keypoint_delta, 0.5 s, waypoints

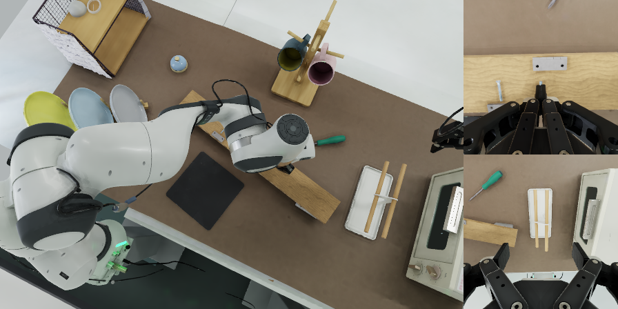R 490 598 148, 2 100 -7, 91 -5 -41, 88. L 135 893 199, 2 100 1, 77 -1 -64, 3. Camera 979, 0 97 25, 100 0 0

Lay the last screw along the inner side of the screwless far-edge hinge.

L514506497493500501499500495
